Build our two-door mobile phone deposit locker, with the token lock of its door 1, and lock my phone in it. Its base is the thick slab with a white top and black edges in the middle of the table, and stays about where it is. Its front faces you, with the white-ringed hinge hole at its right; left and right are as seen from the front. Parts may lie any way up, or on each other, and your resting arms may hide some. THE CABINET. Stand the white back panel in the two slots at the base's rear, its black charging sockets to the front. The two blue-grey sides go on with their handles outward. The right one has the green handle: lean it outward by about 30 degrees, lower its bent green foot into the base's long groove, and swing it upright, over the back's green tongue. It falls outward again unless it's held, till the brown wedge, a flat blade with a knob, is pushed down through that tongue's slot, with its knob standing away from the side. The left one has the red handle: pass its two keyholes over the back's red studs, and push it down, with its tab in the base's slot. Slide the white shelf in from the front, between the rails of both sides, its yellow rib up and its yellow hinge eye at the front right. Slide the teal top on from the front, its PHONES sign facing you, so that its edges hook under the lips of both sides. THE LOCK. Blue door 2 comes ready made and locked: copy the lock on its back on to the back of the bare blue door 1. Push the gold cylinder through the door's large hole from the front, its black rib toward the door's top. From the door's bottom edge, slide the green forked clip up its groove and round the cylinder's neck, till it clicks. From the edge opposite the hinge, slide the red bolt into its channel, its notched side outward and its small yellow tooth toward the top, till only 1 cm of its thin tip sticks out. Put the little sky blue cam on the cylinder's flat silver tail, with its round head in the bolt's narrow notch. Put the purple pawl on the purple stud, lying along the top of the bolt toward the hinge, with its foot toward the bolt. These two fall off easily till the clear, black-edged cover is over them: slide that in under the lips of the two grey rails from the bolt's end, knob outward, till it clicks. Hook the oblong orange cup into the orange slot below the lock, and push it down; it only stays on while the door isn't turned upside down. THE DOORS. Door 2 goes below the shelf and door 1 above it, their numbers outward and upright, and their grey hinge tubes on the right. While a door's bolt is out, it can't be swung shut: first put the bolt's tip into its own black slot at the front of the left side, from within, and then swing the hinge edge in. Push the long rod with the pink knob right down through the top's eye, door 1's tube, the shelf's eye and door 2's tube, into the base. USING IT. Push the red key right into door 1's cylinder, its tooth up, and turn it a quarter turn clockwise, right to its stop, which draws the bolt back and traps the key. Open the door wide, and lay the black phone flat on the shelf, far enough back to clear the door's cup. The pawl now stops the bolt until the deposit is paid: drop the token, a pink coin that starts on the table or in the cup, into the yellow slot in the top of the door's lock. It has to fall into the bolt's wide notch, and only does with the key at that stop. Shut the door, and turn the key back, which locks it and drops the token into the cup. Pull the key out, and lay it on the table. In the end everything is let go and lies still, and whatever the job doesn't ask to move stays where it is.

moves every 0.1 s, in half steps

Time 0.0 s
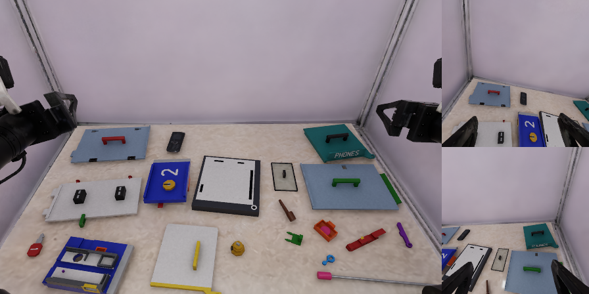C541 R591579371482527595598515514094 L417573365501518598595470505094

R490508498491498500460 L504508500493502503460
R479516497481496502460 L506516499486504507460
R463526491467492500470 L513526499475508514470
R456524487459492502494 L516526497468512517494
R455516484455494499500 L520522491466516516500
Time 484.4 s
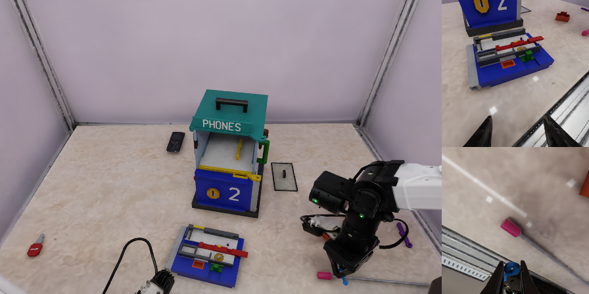C541 R564652322497599488577510563018 L475658310549549572585495447060

R485488472494438516490 L496486511508478465500
R483490473494438516490 L493482514506484475500
R479490474494438516490 L491484513506488484500
R476490476495436518490 L489488514507490492500
R471488480493436519490 L488490512509490496500
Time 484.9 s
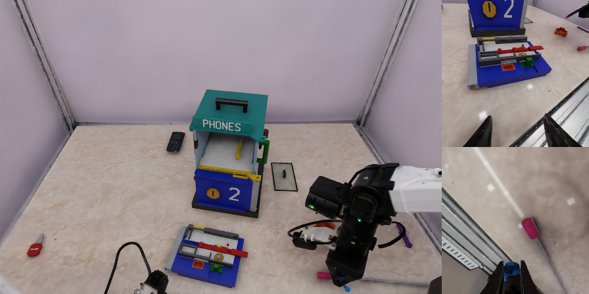C541 R562652318496598482550517585018 L476657310550543575586485451060

R466484485494438520490 L488492512507492497500
R459480488495438522490 L489494510508494498500
R454478491496438524490 L490498507504496500500
R451476494496438524490 L493500503
R449476495496438524490
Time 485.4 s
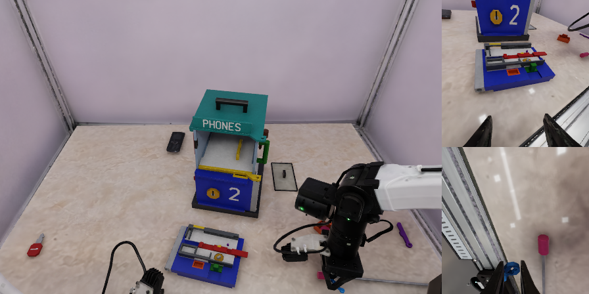C541 R557652317495597477517524596018 L474655312548540578587484454060

R446474497494438525490
R443472496494438525490
R439472498495440527490
R437472498495440527490
R436470501493440528490
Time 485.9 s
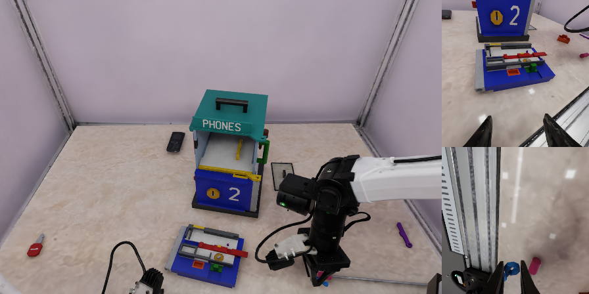C541 R548651318494596472482526595018 L474655312548540578587484454060

R433470503493440528490
R427468505493438528490
R425468504494438529490
R421468506494438529490
R421468506492440530490
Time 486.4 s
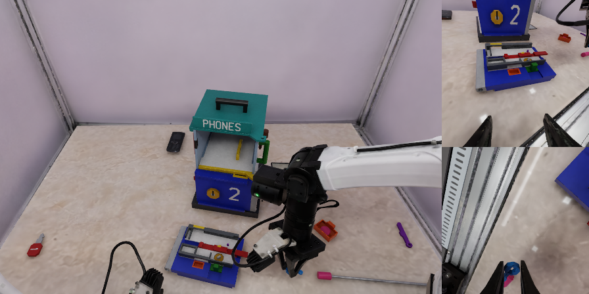C541 R535649322492594467449524582018 L474656312548540578588485454060

R418468510492440530490
R417468510492440530490
R414470509492440530490
R416470509492442530490
R416472509492442530490
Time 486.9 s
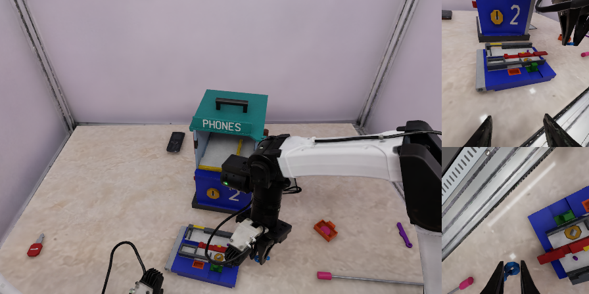C541 R518648328490592463422516561018 L474656312548540578588485454060

R417472510492442530490
R419474511492442530490
R428476507491446528490
R450478497490456522490
R464486490491464518490
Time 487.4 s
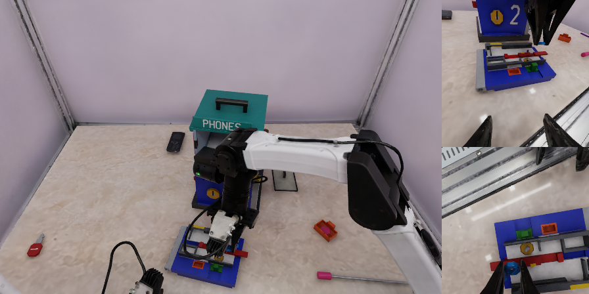C541 R503649335488590459407504536018 L474656312548540578588485454060

R474490488492470515490
R474494488492474515490
R479490488493482512490
R486492484493488510490
R491490485495492509490
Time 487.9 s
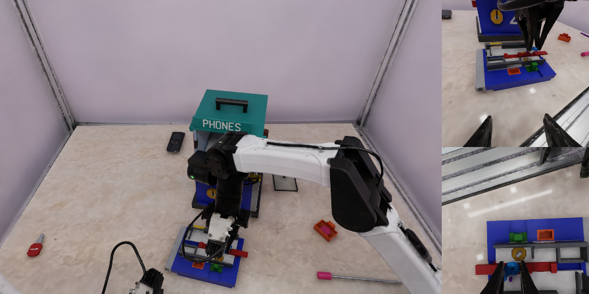C541 R501652336489589456403501525018 L474656312548540578587485454060

R492490484495494509490
R491496485494496507490
R492502484494498507490
R492506484494498505490
R494504483494498505490
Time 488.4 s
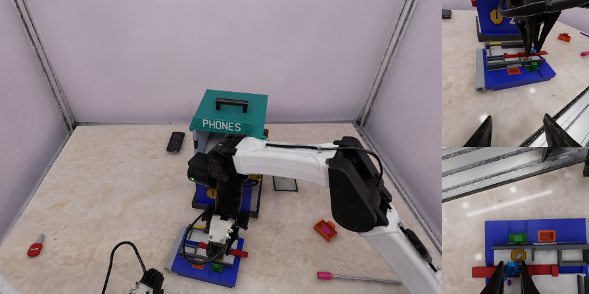C541 R500654336489589456403500524018 L474656311548540578587485454060

R493496486494498505490
R495494485494498505490
R495492485494498505490
R497492484494498505490
R497492484494498505490
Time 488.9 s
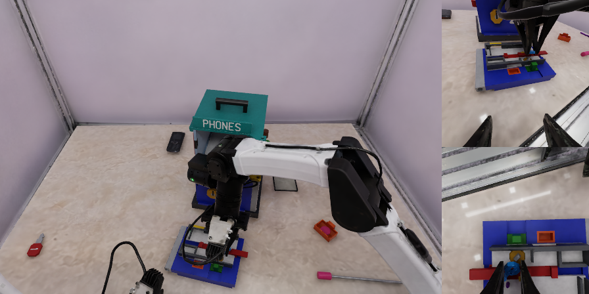C541 R500655335488589455403499524018 L474656311548540578587485454060

R498490486495498504490
R495488489
R495486494
R496486495
R497488499
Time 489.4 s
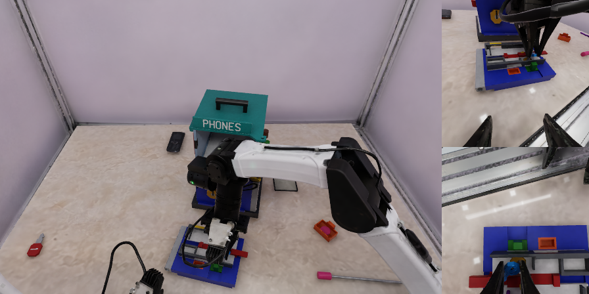C541 R500655333488587453403499523018 L474656311548540578587485454060

R499488503
R499488503
R499488503
R499488503
R499490503
R501496502
hold
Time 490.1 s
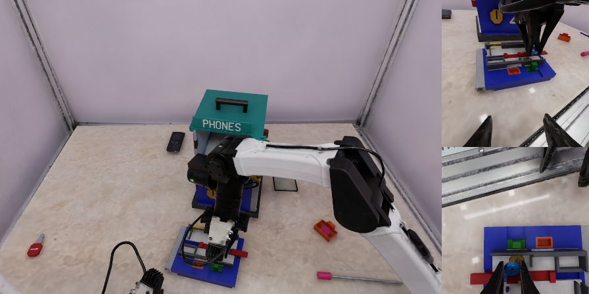C541 R500654334487588454403497523018 L474656311548540578587485454060

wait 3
R501504502499506494490
R498504501499514489490
R499504503498522486490
R497506504498528481490
R497506504498528481490
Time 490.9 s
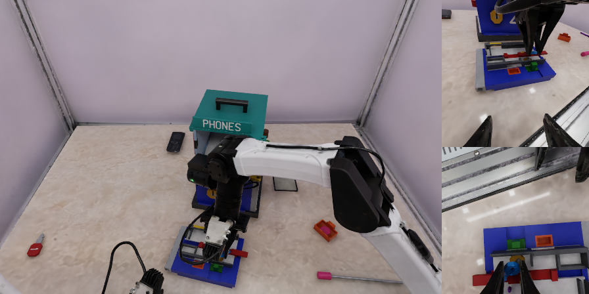C541 R499653334487588454405501530018 L474656311548540578587485454060

R495506504499526483490
R496508506500518487490
R496508506501512488490
R498508505500508491490
R498510505501506493490
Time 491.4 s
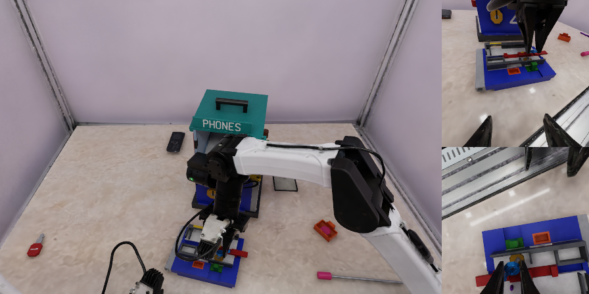C541 R499653334486588454408505538018 L474656311548540578587485454060

R500514504500504491490
R500514504501504493490
R501514502501502493490
R504516500499500494490
R504512498
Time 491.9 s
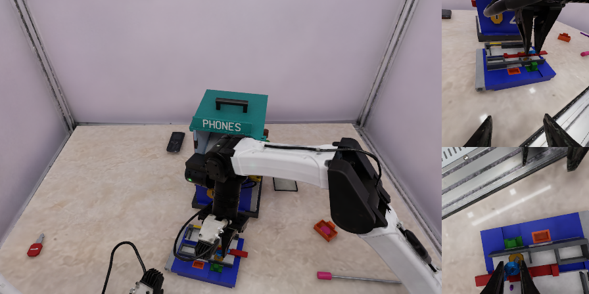C541 R499654334488589455408508540018 L474656311548540578587485454060

R502506499
hold
R498496501
hold
hold
R498496501
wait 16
R501502502
R502504504
R502508504
R502510504
R502512504
R502514504
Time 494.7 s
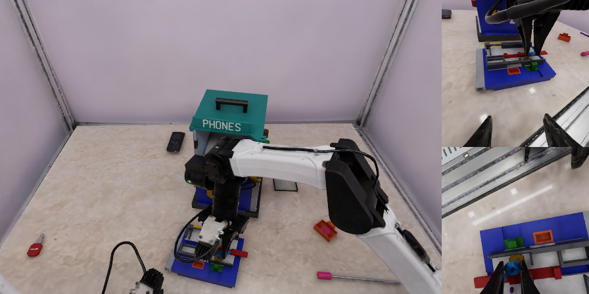C541 R499655334489589455408508539018 L474656311548540578587485454060

R502514504
R502514504
R501514502
R503514501
R503514501
R504512500
R504510500
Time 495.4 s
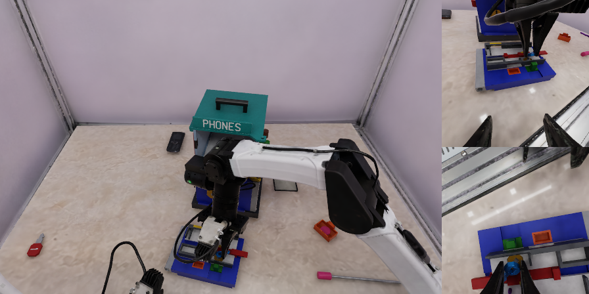C541 R499655334488589455408507539018 L474656311548540578587485454060

R504510500
R503508501
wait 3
R496500502508500498490
R495500503514500498490
R493500503518500496490
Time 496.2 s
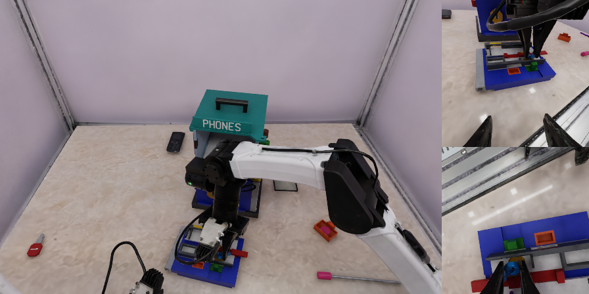C541 R499656334489589455408508539018 L474656311548540578587485454060

R493502508524500495490
R493500508522500496490
R493500508519500498490
R493500510515502499490
R495498509513502500490
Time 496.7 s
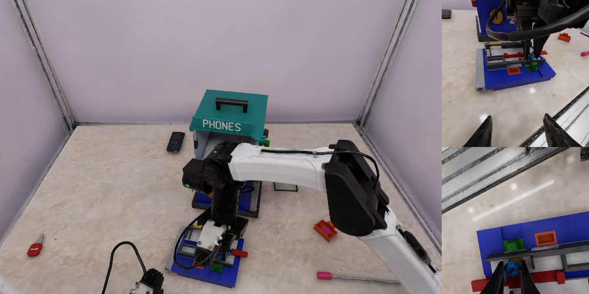C541 R499657334491591459408508539018 L474656311548540578587485454060

R494498507513502500490
R494498507512502501490
R494498507512500501490
R496498506507500501490
R498498505
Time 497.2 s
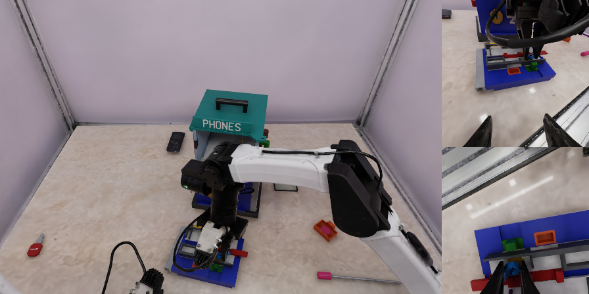C541 R499657334492593463408507539018 L474656311548540578587485454060

R498496505
R497496504
R497496504
R496496502
R496496502
R496496502
R496496502
R496496502
R496496502
R496496502
R496496502
R497494504
R497494504
R498492501
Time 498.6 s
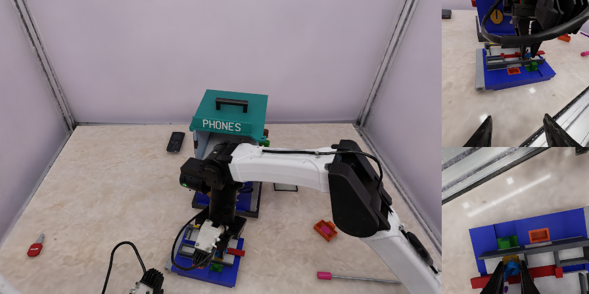C541 R497656336490593466408504539018 L474656311548540578587485454060

R502496495
R504498494
R507500490
R508502489494500496490
R510506489493500494490
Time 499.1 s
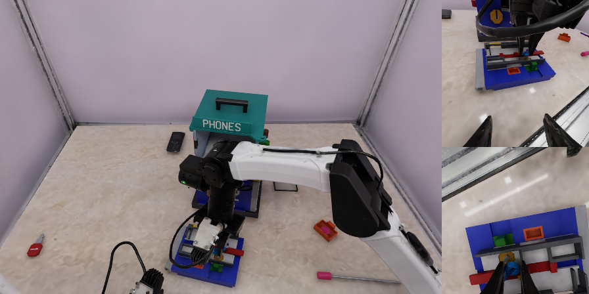C541 R496655336488594467408502539018 L474656311548540578587485454060

R510506489493500494490
R512504488493500494490
R512504488493500494490
R510504489493500494490
R508506489494500496490
R505504491
R501506493
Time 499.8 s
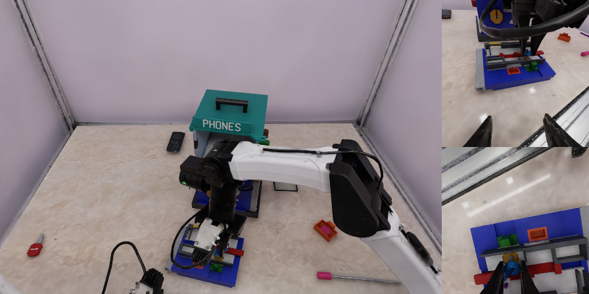C541 R497655336490593466408504539018 L474656311548540578587485454060

R502506495
R501506497
R501506497
R502506499
R502506499
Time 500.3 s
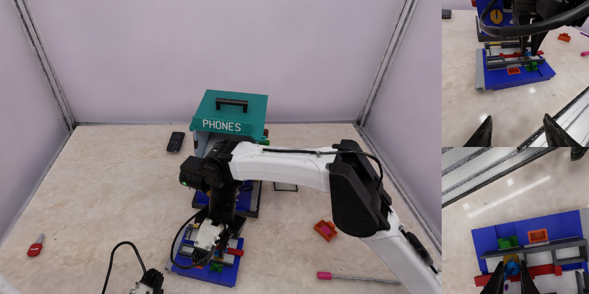C541 R497655335490593465408504539018 L474656311548540578587485454060

R502506499
R502504499
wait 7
R501504502
R501506502497498499490
R503506501
R503506501
R504506500501498497490
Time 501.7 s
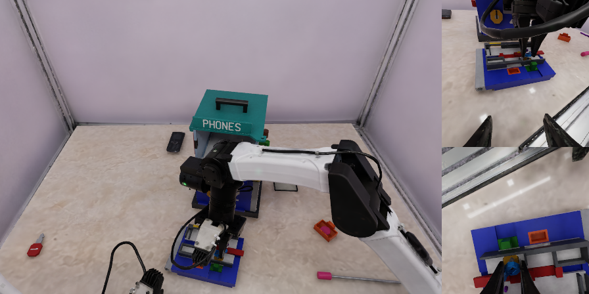C541 R497656335489593464408504539018 L474656311548540578587485454060

R506506499
R506506499
R506506499
R507506501
R505502502
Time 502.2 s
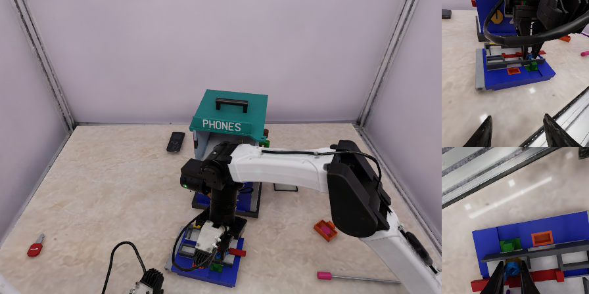C541 R498657334491593463408506538018 L474656311548540578587485454060

R501498506
R501498506
R501498506
R500498504
R500496504
R500496504
R500498504
R500496504
R499496503
R499496503
R498496501
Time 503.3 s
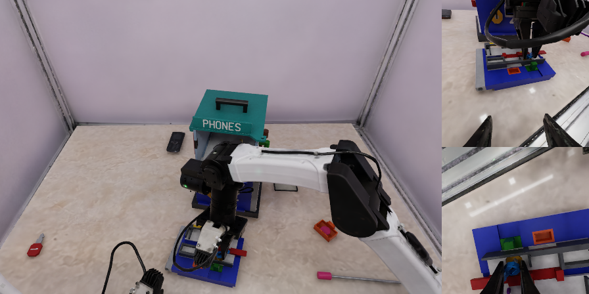C541 R499657335492593465408506538018 L474656311548540578587485454060

R496496500
R496496500
R496496500
R495496498
R495498498
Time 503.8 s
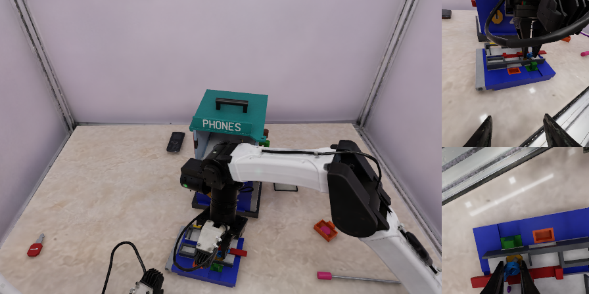C541 R499657335492593465408506538018 L474656311548540578587485454060

R495498498
R495500498507500501490
R495502498515500499490
R496504500522500499490
R496506500523502498490
R498502501520504500490
R496500502513504500490
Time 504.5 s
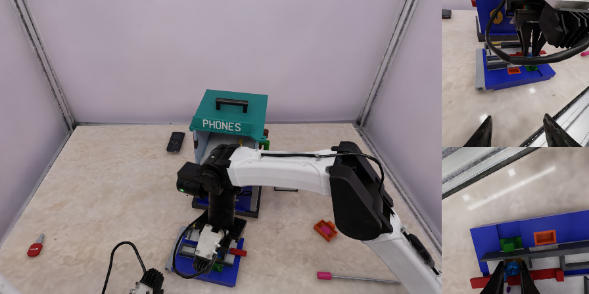C541 R499657335495596473407505537018 L474656311548540578587485454060

R496500502510504502490
R496500502508504503490
R496498502506504504490
R498500501505502502490
hold
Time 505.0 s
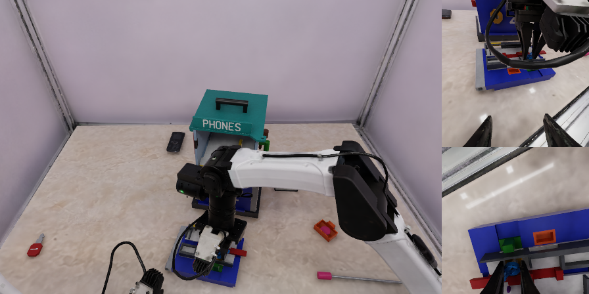C541 R499657335494597476408504538018 L474656311548540578587485454060

hold
hold
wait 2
R499500498504500500490
R497502499511500499490
R497502499516500497490
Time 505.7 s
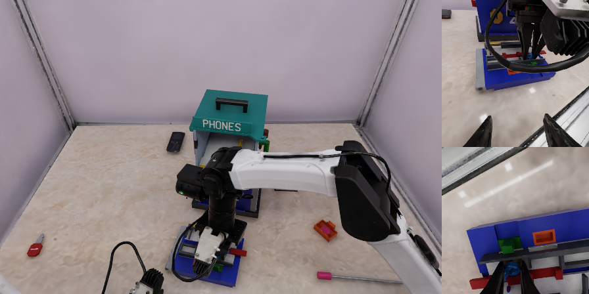C541 R498658335494598479408502539018 L474656311548540578587485454060

R496504500520500495490
R497506499522502494490
R498506501522502494490
R497506499520502495490
R497508499518502496490
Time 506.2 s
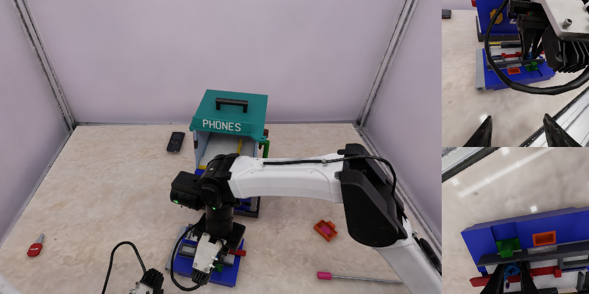C541 R498658335497600491408500538018 L474656311548540578587485454060

R499508498512502497490
R501508497505502497490
R501508497
R501508497
R501508497
R501508497
R501508497
R501508497
R501508497
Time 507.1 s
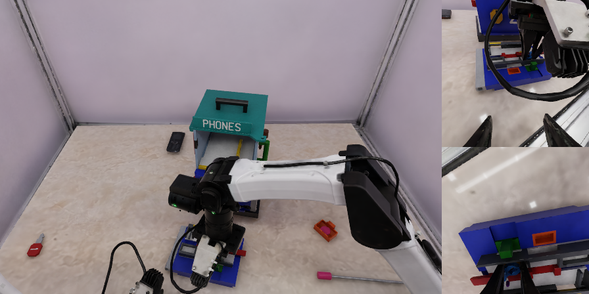C541 R498658335497600497408499539018 L474656311548540578587485454060

R501508497
R501508497
R501508497
R501508497
R501506497
R501508497
R501506497
R501508497
R501506497491500500490
R502504499485500501490
R502502499479500503490
R501500497473498504490
R497500495476498505490
R498500496481496502490
R498500496487494501490
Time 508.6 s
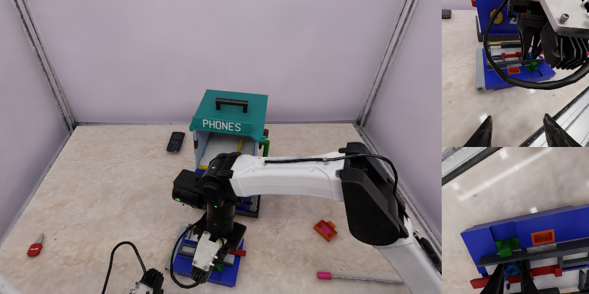C541 R498658335495599489409500541018 L474656311548540578587485454060

R499500498491494500490
R499500498493494499490
R500500500493496499490
R499500498494496501490
R499500498494498501490
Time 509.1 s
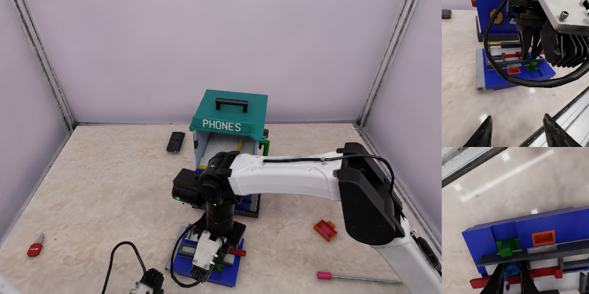C541 R498658335495599486408501539018 L474656311548540578587485454060

hold
hold
hold
hold
hold
R498500501503500501514
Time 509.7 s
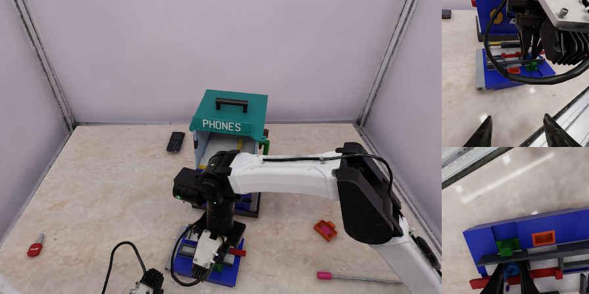C541 R498658335495599484408502539018 L474656311548540578587485454060

R498500501503500501505
hold
hold
hold
hold
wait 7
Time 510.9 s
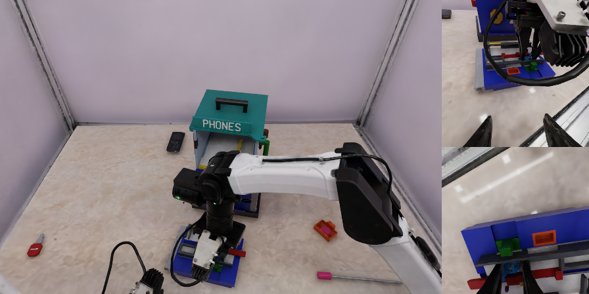C541 R498658335495599485408501539023 L474656311548540578587485454060

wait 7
R502488499
R502480499
R502466499497500499500
R504452498
R505428496497502499500
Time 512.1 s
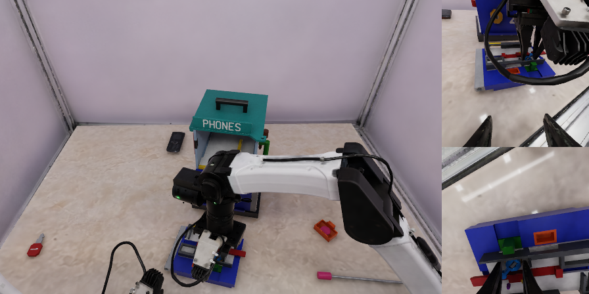C541 R498657335496599485408502539023 L474656311548540578587485454060

R502410495498504501500
R516420482499520498500
R529436469498534496500
R549452459497548495500
R558464459499556494500
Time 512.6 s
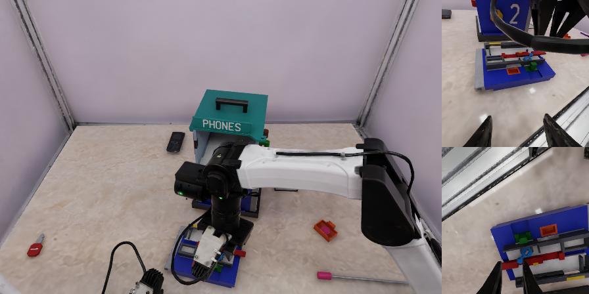C541 R503648329497599485413505550023 L474656311548540578587485454060

R561472474500562496500
R558476486502564499500
R562480495504566498509
R567480502504566498509
R570482509504566498506
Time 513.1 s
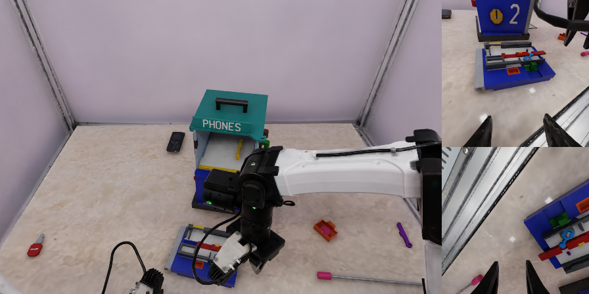C541 R517646323497599485435509575031 L474656311548540578587485454060

R576486515504566498500
R581490522505566497500
R584494523505566497500
R584496523505566497500
R584498524505566497500
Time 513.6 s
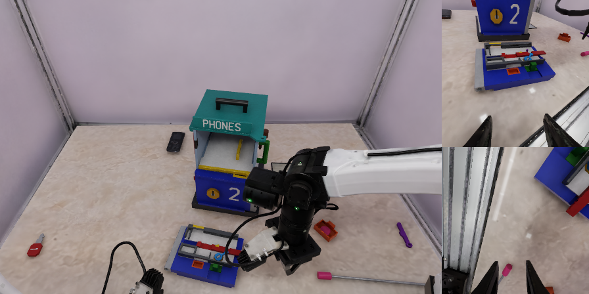C541 R535646323496599488466510594031 L474656311548540578587485454060

R583502525505564497500
R583504527505564497500
R583508525505562496500
R581508526505562496500
R579510527505562496500
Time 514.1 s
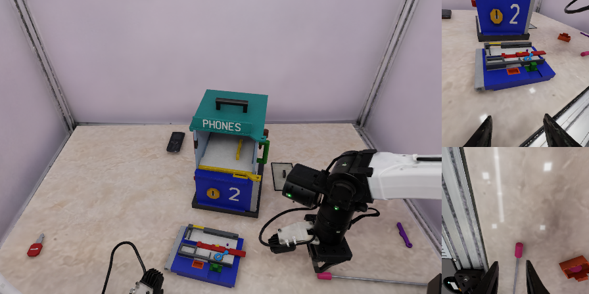C541 R552647325495599491502509600031 L474656311548540578587485454060

R579512527505562496500
R576512526505562496500
R576512526504562494500
R572510526504560494500
R571510529504560494500
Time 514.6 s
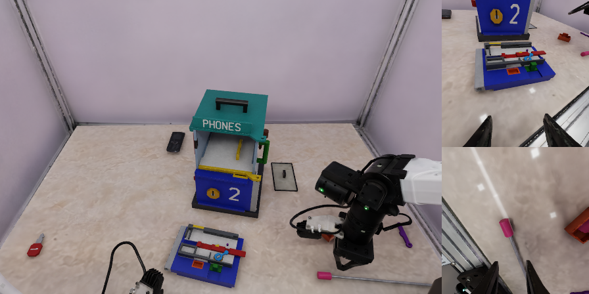C541 R567650328495600494538507592031 L474656311548540578587485454060

R569508529504560494500
R569508529504560494500
R567506530502558495500
R566504533501558493500
R566502537501558493500
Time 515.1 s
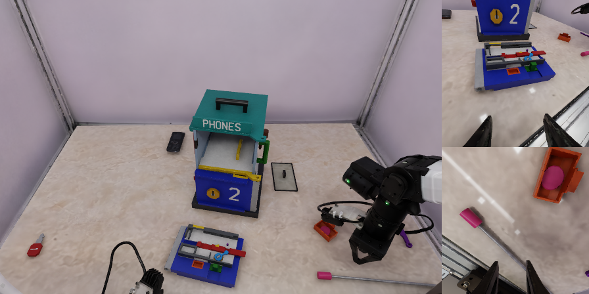C541 R580652332495600497569506572031 L474656311548540578587485454060

R567500539501558493500
R569498543501558493500
R572496546501556493500
R576492553501556493500
R577488561503556492500
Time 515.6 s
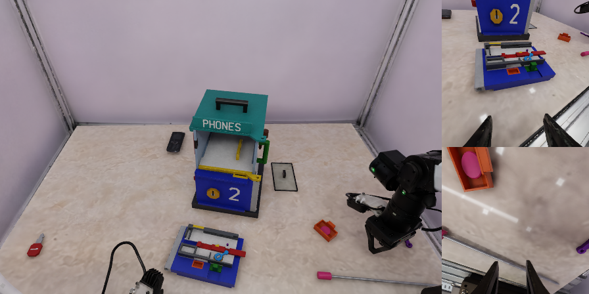C541 R593653338496600497590504543031 L474656311548540578587485454060

R580482571506554493500
R581478579507550492500
R568480570506540493500
R572482568506536493500
R575482566506536493500
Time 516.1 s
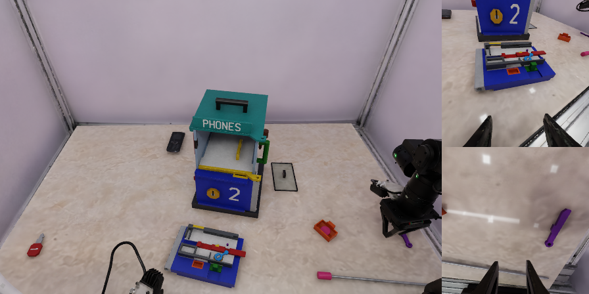C541 R605652347498600498599502517031 L474656311548540578587485454060

R584482567506538493500
R583490563506534493500
R569498554506526493500
R559502545504520494500
R552500540505518496500
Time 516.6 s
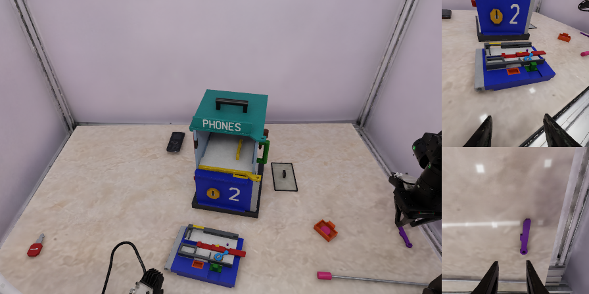C541 R616653354499600499600501500031 L474656311548540578587485454060

R542496538506514495500
R532500531506510495500
R523504527505506496500
R522508523505506496500
R520514519502506495500
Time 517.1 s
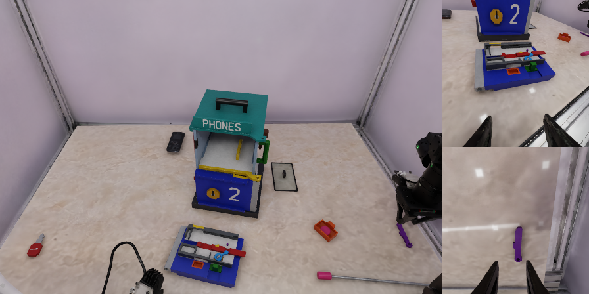C541 R618654357500600501600500497031 L474656311548540578587485454060

R518516516500506496500
R518522509498506496500
R516520506496506497500
R516514501496506497500
R514508502496506497500
